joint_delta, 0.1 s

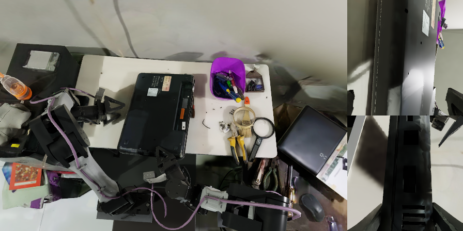R joints 77 102 24 57 41 -78, 188 108 203, 79 54 -28, 20 19 96, 43. L joints 34 128 83 -77 62 34, 348 288 190, 30 -87 -40, 15 -37 92, 90. Camera 56 58 1003, 33 1 -94, 6 -100 1

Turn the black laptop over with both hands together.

R500487509544503504457 L461480456592517422500
